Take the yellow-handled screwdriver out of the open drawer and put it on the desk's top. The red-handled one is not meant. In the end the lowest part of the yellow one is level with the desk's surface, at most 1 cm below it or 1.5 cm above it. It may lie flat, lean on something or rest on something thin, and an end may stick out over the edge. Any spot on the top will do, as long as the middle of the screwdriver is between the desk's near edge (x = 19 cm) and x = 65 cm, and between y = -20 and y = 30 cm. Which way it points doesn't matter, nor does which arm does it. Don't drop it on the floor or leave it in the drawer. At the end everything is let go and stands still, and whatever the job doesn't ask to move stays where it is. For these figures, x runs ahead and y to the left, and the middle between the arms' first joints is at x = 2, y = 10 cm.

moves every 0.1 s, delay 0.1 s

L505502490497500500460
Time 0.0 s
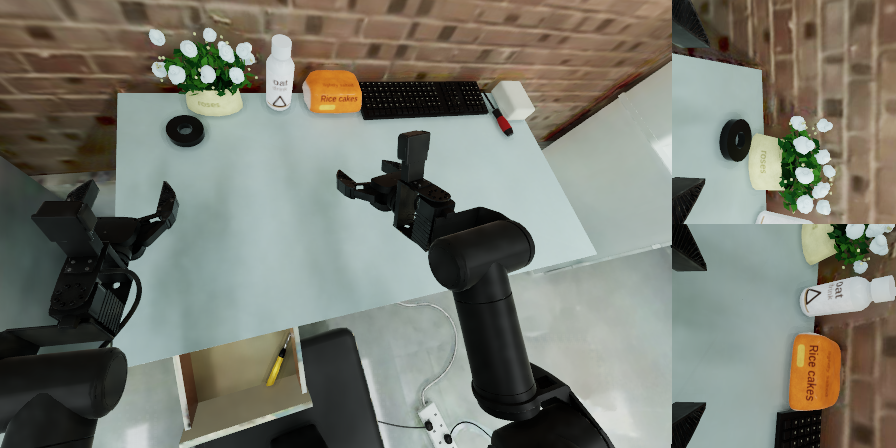C564 R542628346466559574592503540108e589588220 L435626321488526596599500512108e455586177

L511504480495501500460
L519506465491501499460e488485469
L524508455488501499460e485480463
L531508449487503499466
L533509446487503499477
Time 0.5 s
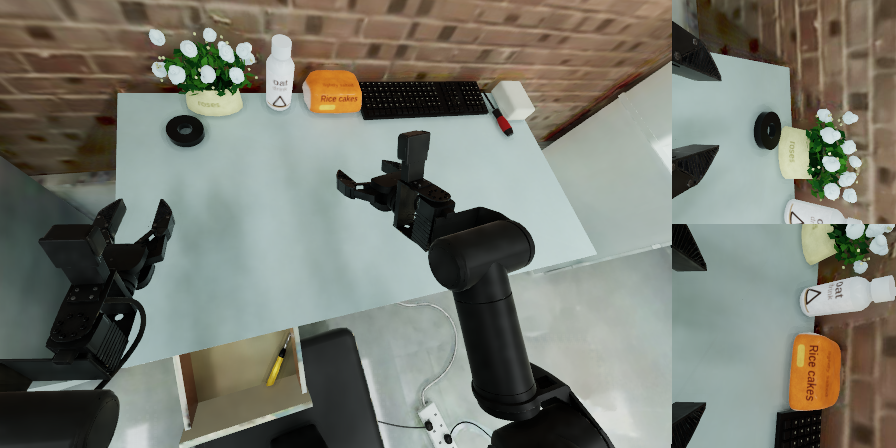C564 R542628346466559574592503540108e589588220 L443628306489540591599501511055e452580165

L533509444487503499489
L532510443486503498500
L532510444486504498500
L532509445486504498500e496471472
L532508444486504498500
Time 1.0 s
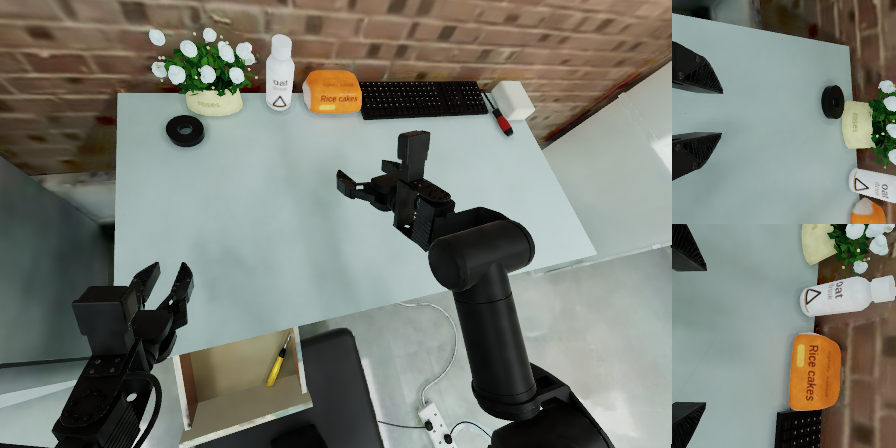C564 R542628346466559574592503540108e589588220 L459633278495561579600501506038e453567148

L533508444487505498500
L534508444487507498500
L534509444487508497500
L533510445488508497500
L534513445488509498500
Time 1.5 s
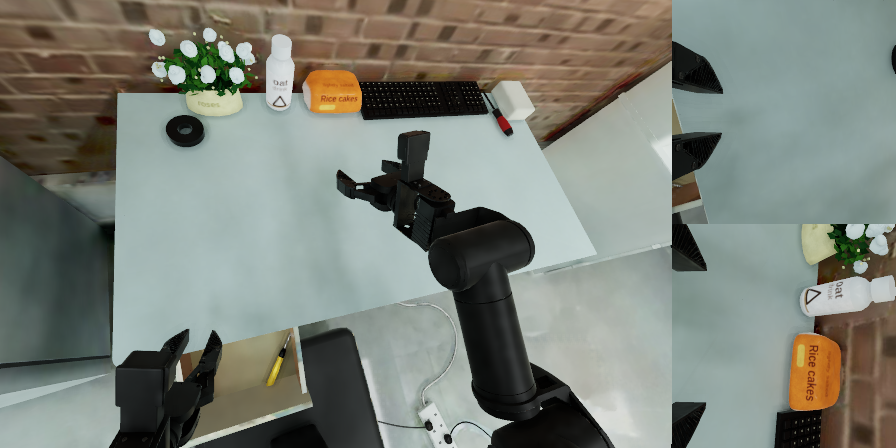C564 R542628346466559574592503540108e589588220 L475638251505577563600498495038e450554138

L535521449487509498500
L536527454488509499500
L533539465490508501500
L532547474491507501500
L529553485492506502500
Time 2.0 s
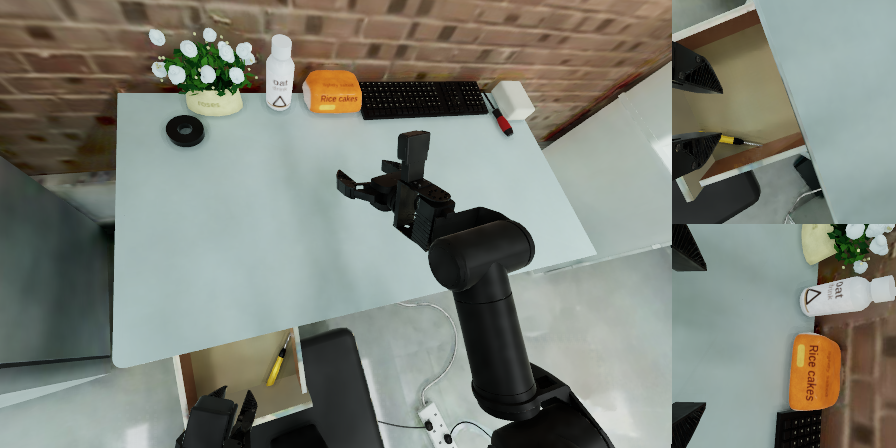C564 R542628346466559574592503540108e589588220 L492653228514588545598494481038e449553138

L527556492493506504500
L525557497494505505500
L524557499495504506500
L521552500496503506500
L519546501496503505500
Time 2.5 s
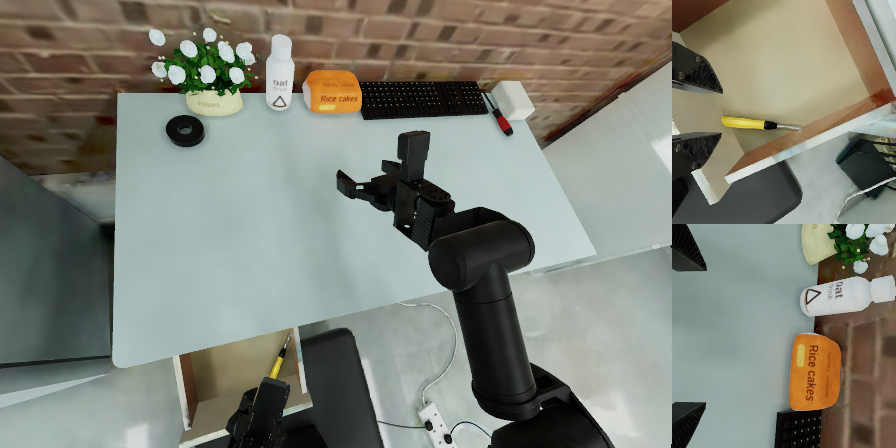C564 R542628346466559574592503540108e589588220 L504681224509594533596500474038e460570149

L514536502497502504500
L511529503498501503500
L508521502498501502500e502514520
L506514502499501502500e497511517
L502509503
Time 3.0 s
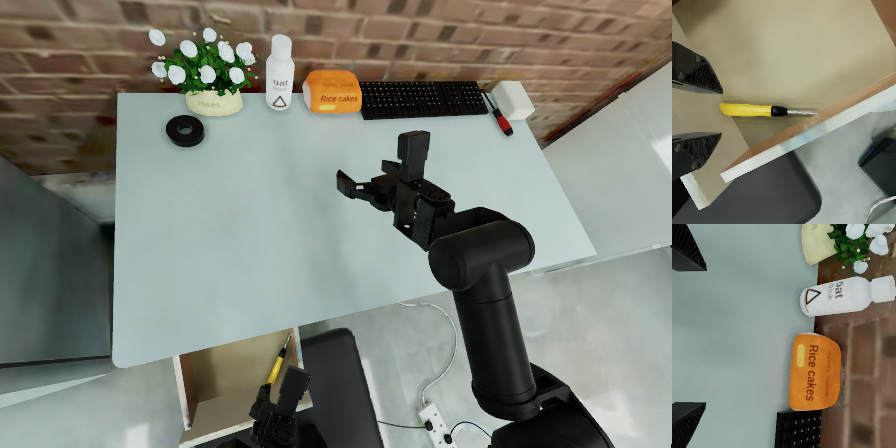C564 R542628346466559574592503540108e589588220 L511697224504596528596504471038e468579160

L503506500
L502502500
Le497502504
Le497502504
hold
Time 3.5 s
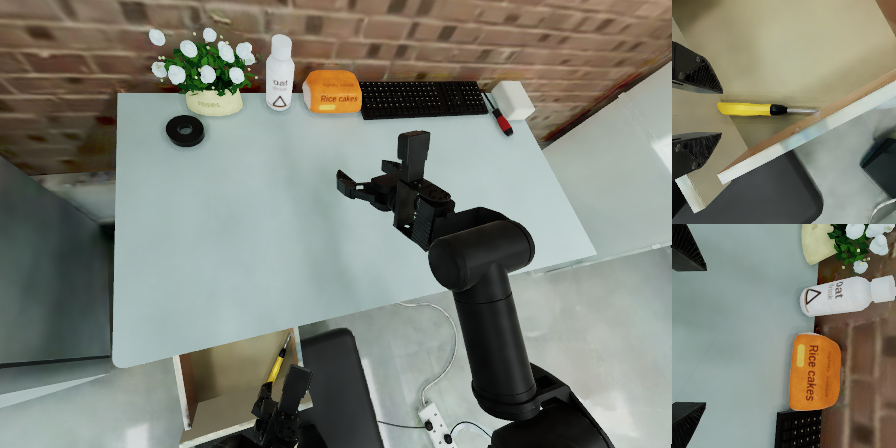C564 R542628346466559574592503540108e589588220 L511699224504596528596505471038e467580163

hold
hold
L499511504
L498523507
L497535510
L497541512
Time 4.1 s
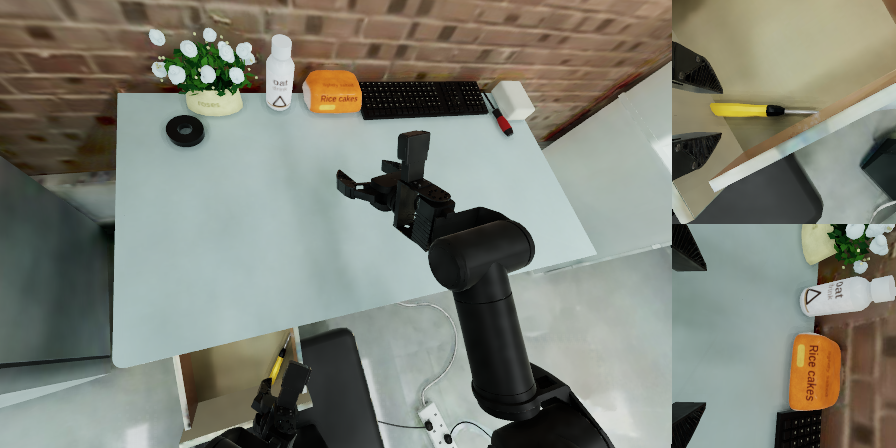C564 R542628346466559574592503540108e589588220 L511705226504596528596504471038e468583167

L497535511e504515536
L498527509e501512533
L498517507
L499510504
L500504501
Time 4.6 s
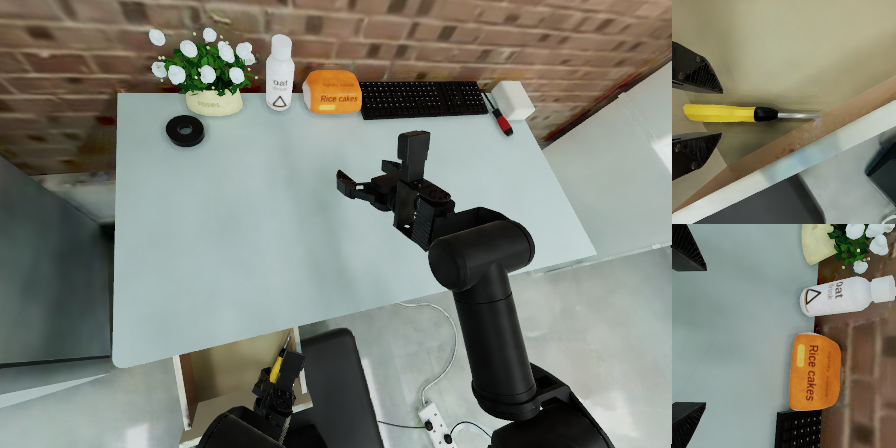C564 R542628346466559574592503540108e589588220 L510719230504596528595505471038e470588180

hold
hold
hold
L500506501
L501512503
L501513504
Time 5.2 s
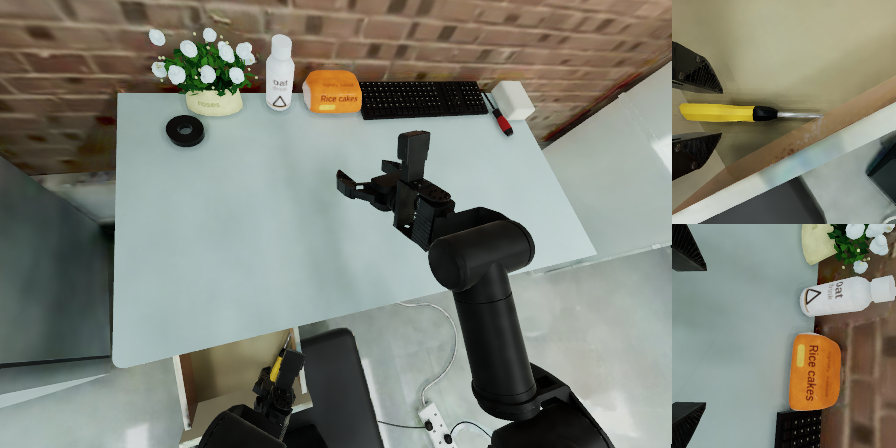C564 R542628346466559574592503540108e589588220 L510721231504596528596505471038e471588183

L500512504
L499510503e501503519
L499508502e499503518
L498506503
L498504501
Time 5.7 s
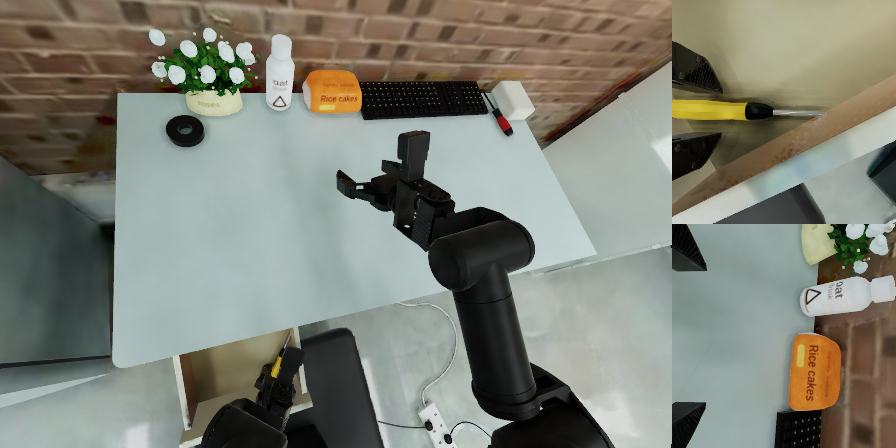C564 R542628346466559574592503540108e589588220 L511726232504596528596505471038e474590190

hold
hold
hold
hold
L501500500500500500462
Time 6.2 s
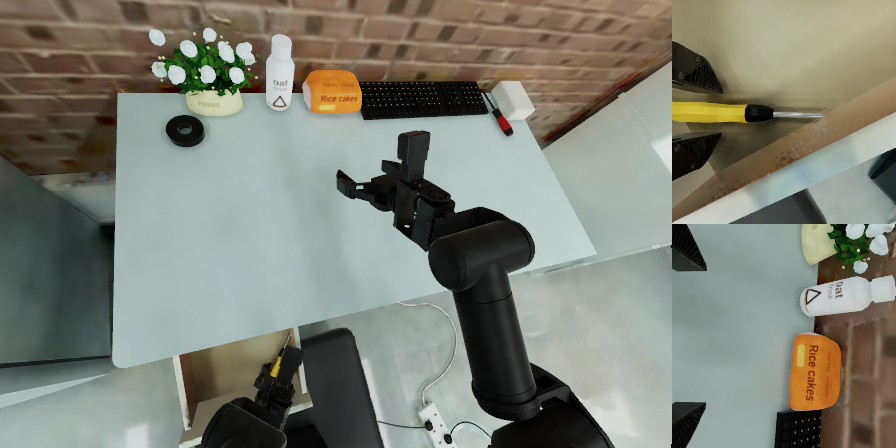C564 R542628346466559574592503540108e589588220 L511727232504596528595505471038e474590192

L500500500499500500462
L500500500500500500473
L500500501500500500485
L500500500500500500485
L500500501500500500485
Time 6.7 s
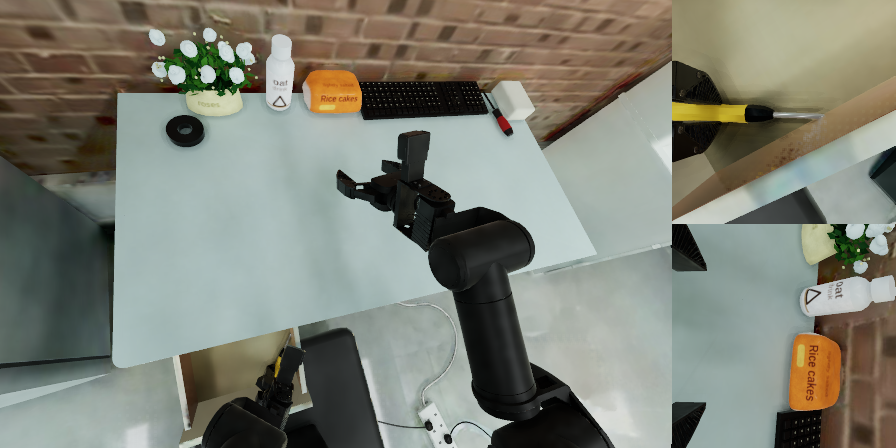C564 R542628346466559574592503540108e589588220 L511727232504596528595505471016e474590192

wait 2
L500500500
hold
L500497503501498499490
L500495506503497498490
L500494508505496497490
L500492511506495497490
L500493511505495497490
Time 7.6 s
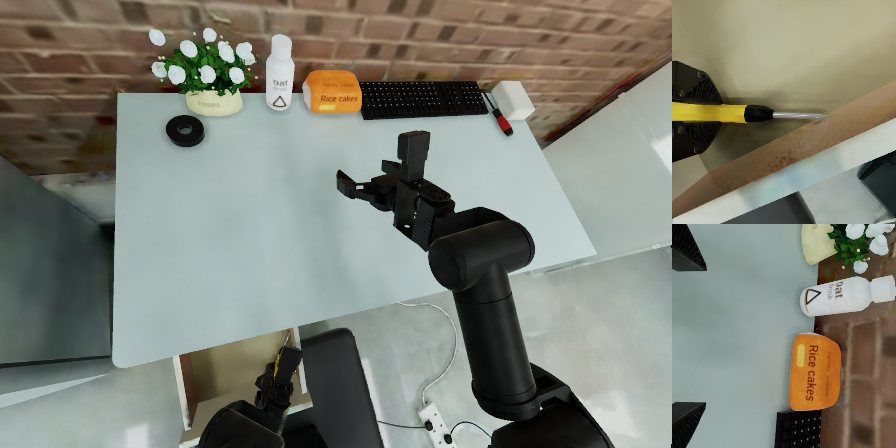C564 R542628346466559574592503540108e589588220 L511725235505595532597503475016e473590190

L500495506504496498490e492501500
L499493499e486500496
L498490497
L499480493
L499472488
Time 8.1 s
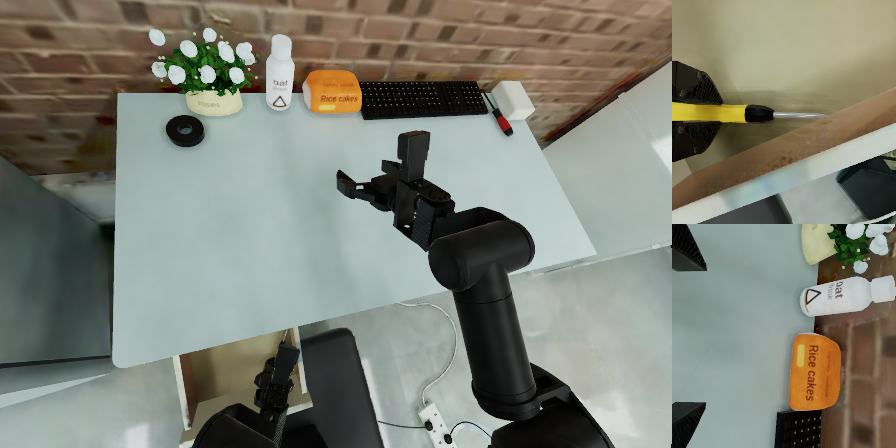C564 R542628346466559574592503540108e589588220 L510720237505593537598503479016e467589186

L498462483500501499490
L497455482500502498490
L494449480500503498490
L492445480500503498490
L487445481499505498490
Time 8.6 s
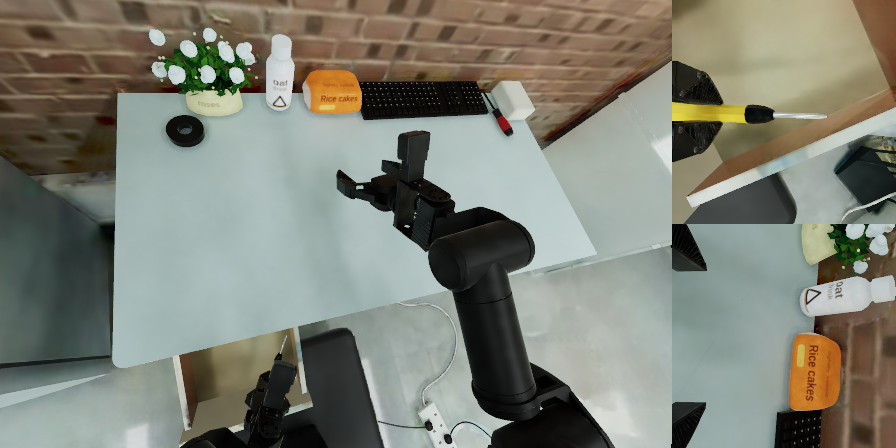C564 R542628346466559574592503540108e589588220 L507699229508593537597502476016e450582171

L482446482500507498490
L478446487500507498490
L478446488499507497490
L481443496501505498490
L483442498501504499490
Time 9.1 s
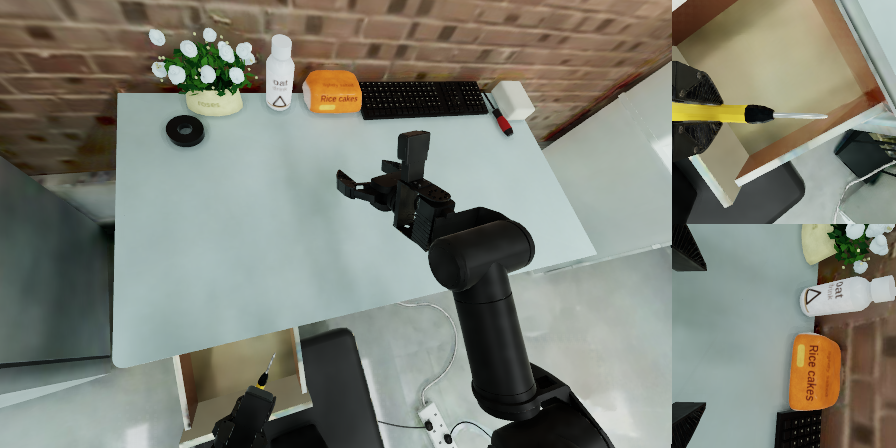C564 R542628346466559574592503540108e589588220 L497671222515593535594498465016e427568164

L488442502
L488442508499501500490
L493448523496500501490
L495454538494499501490
L497464557493498502490
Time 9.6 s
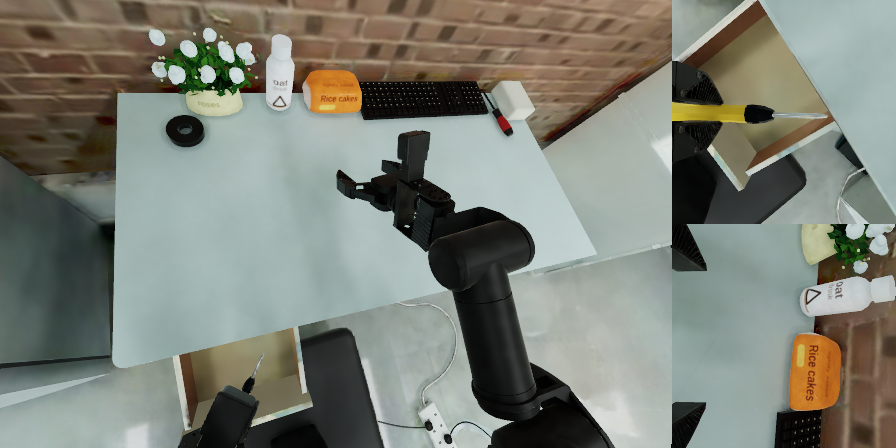C564 R542628346466559574592503540108e589588220 L492644225516595527593495463016e417561168

L498474565491498503490e530556570
L502483573488499503490e495529616
L503487581486500503490e472496649
L496496584485500506490e481480645
L490503584484500509490e500473629
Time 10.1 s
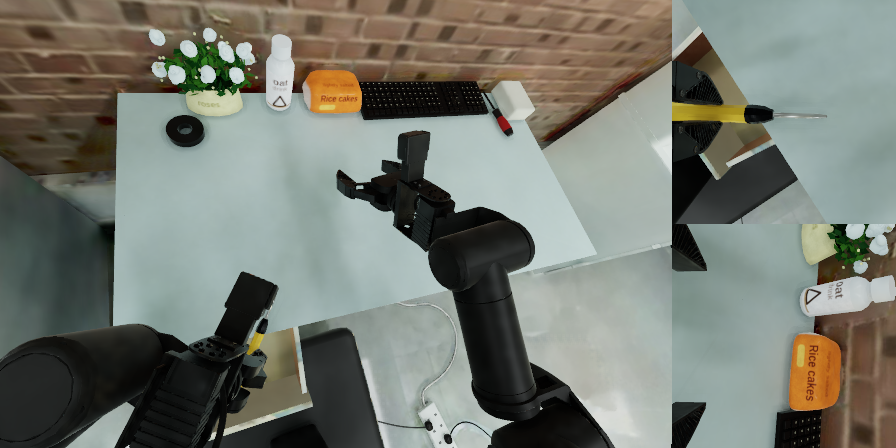C564 R542628346466559574592503540108e589588220 L495635249517598509593487467016e422575200

L490511576488499508490e513475599
L492516561493499506490
L495521532494500503490
L497521522497500502490
L497518512e504489518
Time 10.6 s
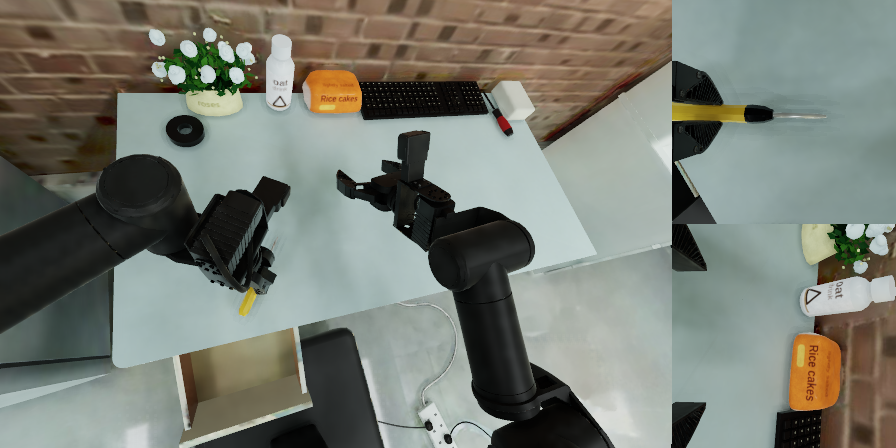C564 R542628346466559574592503540108e589588220 L493642277509599492594489469016e426567238

L499514507e499487515
L494509505
L496507502
L499505500
L499503500e498494505
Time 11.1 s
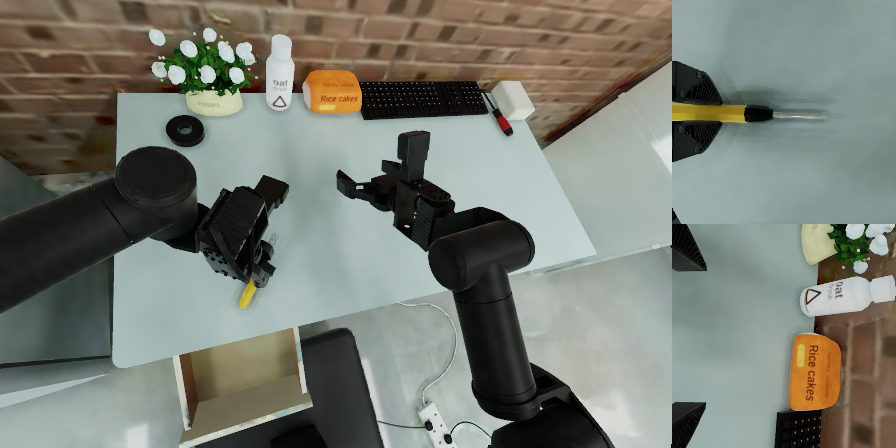C564 R542628346466559574592503540108e589588220 L492648280508599491595489469016e427564243

L500502499e498494505
L497500500
hold
hold
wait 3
L500501500499499500533
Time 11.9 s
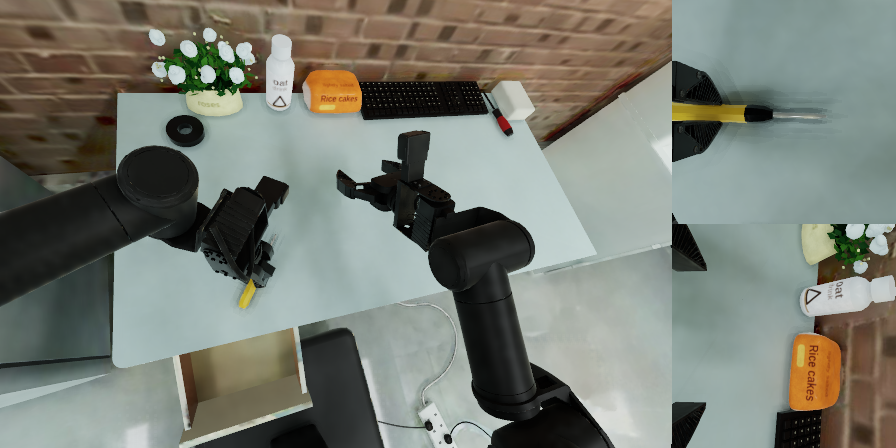C564 R542628346466559574592503540108e589588220 L492648280508599491595490469016e427563245

L500500500499499500533
L500497501500500500528
L500494501500500500511
L498479502
L497465504e486477510
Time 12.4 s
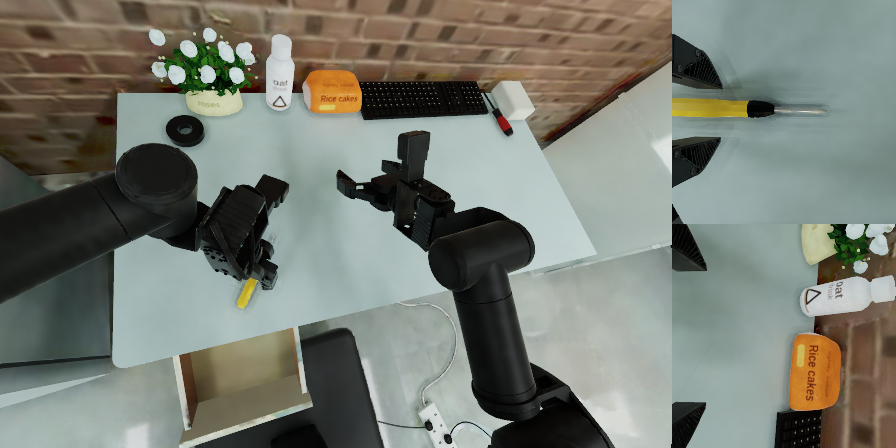C564 R542628346466559574592503540108e589588220 L492646280508599490595489470047e426562245

L497459507e484470513
L494458508
L496476505
L499493503
Le498495502
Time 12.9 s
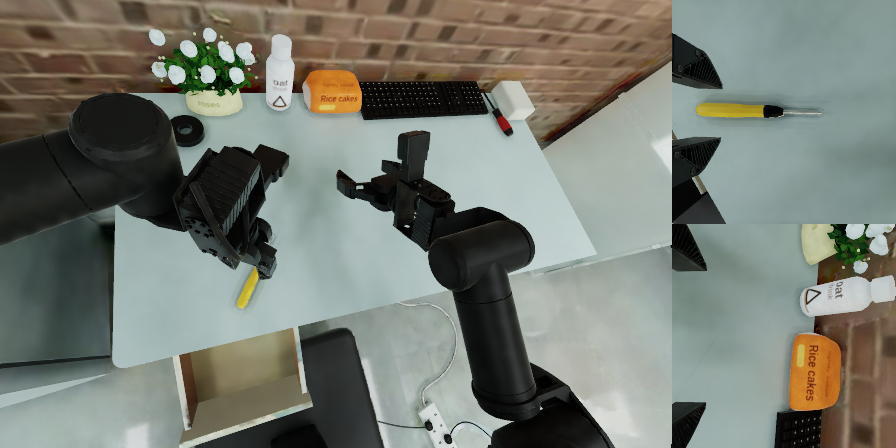C564 R542628346466559574592503540108e589588220 L491630282508599491595489470047e421552249

Le498496502
hold
hold
hold
hold
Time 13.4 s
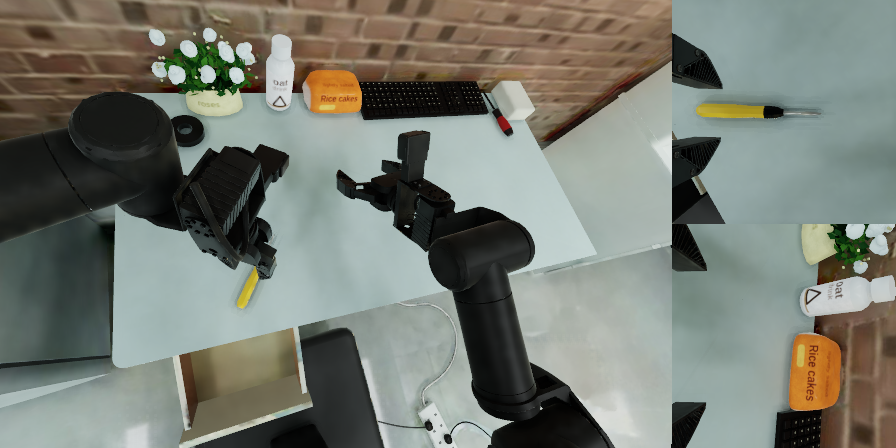C564 R542628346466559574592503540108e589588220 L491630282508599491595490470047e420552249

hold
hold
hold
hold
hold
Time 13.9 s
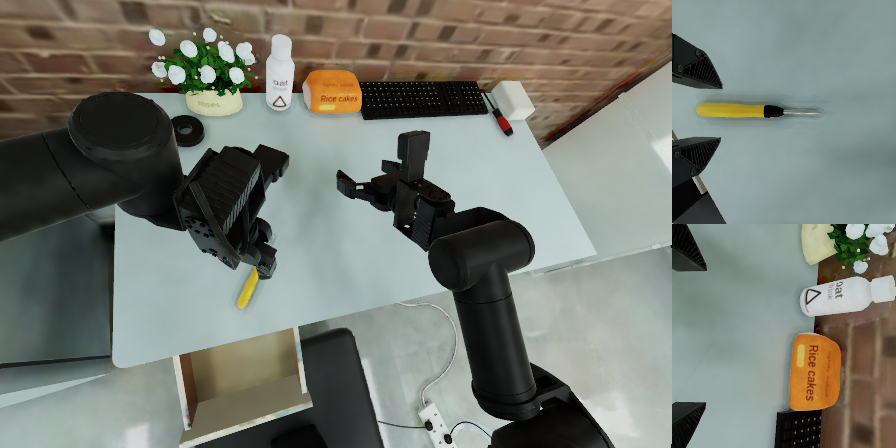C564 R542628346466559574592503540108e589588220 L491630282508599491595489470047e420551249

hold
hold
hold
hold
hold
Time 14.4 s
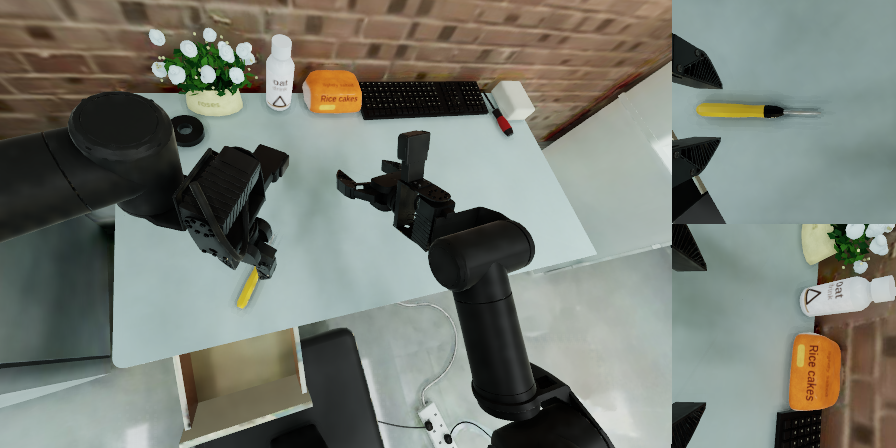C564 R542628346466559574592503540108e589588220 L491630282508599491595489470047e420551249

done
